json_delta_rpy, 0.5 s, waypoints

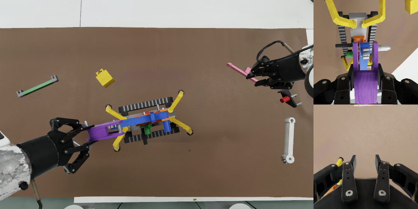R 615 -351 189, 1 27 -96, -56 -79 -23, 42. L 432 182 291, 27 -46 -84, 95 25 17, 38. Camera 462 0 748, 11 0 -99, 0 -100 0

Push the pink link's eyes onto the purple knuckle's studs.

{"right": {"position": {"x": 56.3, "y": -49.9, "z": -40.4}, "rotation": {"roll": -8.6, "pitch": -1.1, "yaw": -0.6}}, "left": {"position": {"x": 3.7, "y": -0.2, "z": -19.6}, "rotation": {"roll": 0.7, "pitch": -0.4, "yaw": 2.3}, "grip": 0.01}}
